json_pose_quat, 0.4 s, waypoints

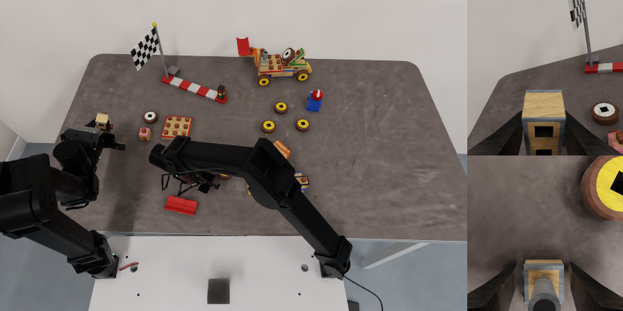R 259 71 14, 23 -14 -96, -48 -88 1, 43. L 386 358 149, 99 -1 -13, -4 -96 -27, 31. Camera -142 -32 836, 52 -1 -86, 0 -100 1
{"right": {"position": [0.259, 0.071, 0.014], "rotation": [0.038, 0.961, -0.244, 0.128], "gripper": 0.043}, "left": {"position": [0.386, 0.358, 0.149], "rotation": [0.088, -0.743, 0.107, -0.654], "gripper": 0.031}}

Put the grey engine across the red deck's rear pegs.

{"right": {"position": [0.254, 0.074, 0.036], "rotation": [0.036, 0.962, -0.241, 0.125], "gripper": 0.044}, "left": {"position": [0.371, 0.357, 0.161], "rotation": [0.089, -0.736, 0.131, -0.658], "gripper": 0.000}}
